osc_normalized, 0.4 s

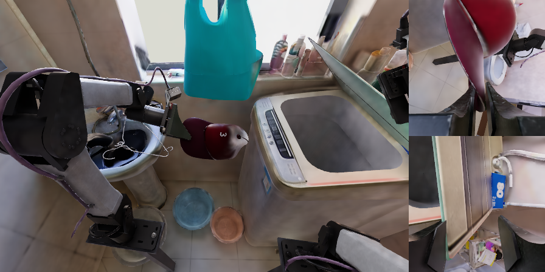R 230 -378 807, 74 -34 -59, 3 -85 52, 61. L 272 127 625, 10 -93 -35, -53 -35 77, 12. Camera -107 5 1034, 68 11 -73, 13 -99 -3

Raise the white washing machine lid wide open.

[0.006, -0.285, 0.219, 0.156, -0.208, -0.061, -0.38, 0.000, 0.000, 0.000, 0.000, 0.000, 0.000, 1.00]
